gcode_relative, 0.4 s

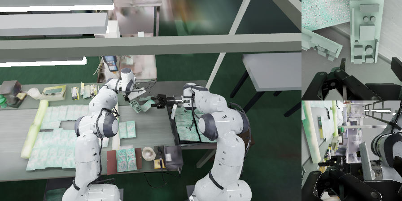R 602 5 228, 4 100 -1, 0 1 100, 88. L 733 146 80, 0 -6 -100, -53 85 -5, 78. Camera -88 40 1250, 57 -3 -82, -4 -100 0

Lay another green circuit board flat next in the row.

T2 G91 G1 X4.7 Y3.0 Z-8.2 A1.8 B0.2 C0.4 S77.5
